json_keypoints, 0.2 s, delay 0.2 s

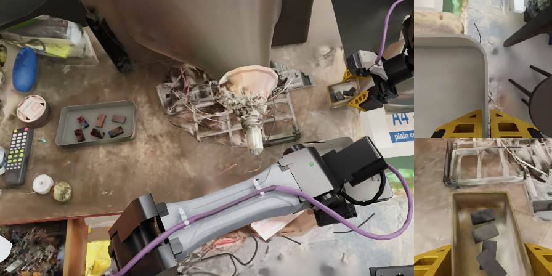R 419 -232 73, -3 79 -61, 100 4 -1, 52. L 158 -145 124, 5 -33 -94, -99 -10 -1, 2. Camera -13 6 869, 40 11 -91, -5 -99 -15
{"right": {"points": [422.5, -326.8, 146.0, 382.8, -233.1, 73.0, 454.4, -230.6, 72.4]}, "left": {"points": [152.6, -105.0, 237.3, 147.1, -145.8, 124.1, 168.9, -143.5, 124.4]}}

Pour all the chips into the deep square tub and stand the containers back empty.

{"right": {"points": [422.6, -326.8, 145.9, 403.0, -232.4, 72.8, 434.2, -231.3, 72.6]}, "left": {"points": [222.0, -125.2, 171.2, 208.3, -164.5, 58.2, 228.2, -166.5, 58.3]}}
